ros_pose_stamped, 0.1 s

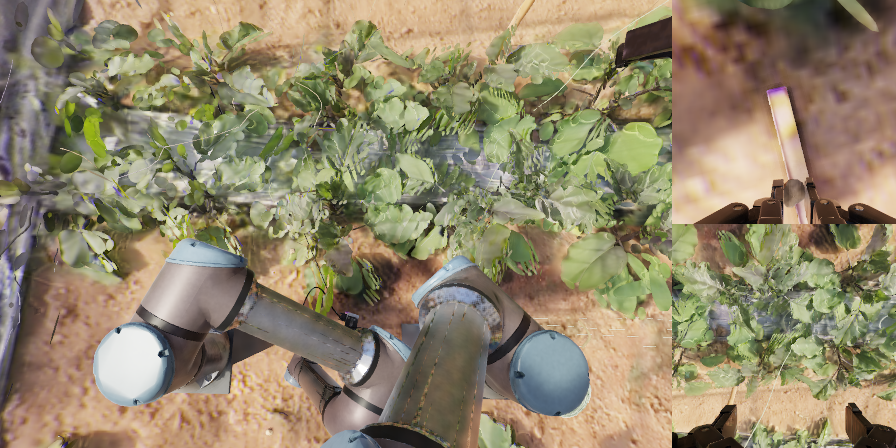R 369 -358 1133, 48 -1 -88, -2 100 -2, 88. L -5 -27 51, 0 1 -100, -25 -97 -1, 19. Camera 75 3 1470, 25 1 -97, 2 -100 -1
right_pose: {position: {x: 0.3690, y: -0.3576, z: 1.1327}, orientation: {x: -0.013, y: 0.969, z: -0.009, w: 0.247}}
right_gripper: {position: 0.0876}
left_pose: {position: {x: -0.0046, y: -0.0269, z: 0.0513}, orientation: {x: -0.992, y: 0.126, z: -0.002, w: 0.003}}
left_gripper: {position: 0.0185}

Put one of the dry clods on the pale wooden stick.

left_pose: {position: {x: 0.0493, y: -0.0330, z: 0.0505}, orientation: {x: -1.000, y: 0.001, z: -0.002, w: 0.000}}
left_gripper: {position: 0.0000}
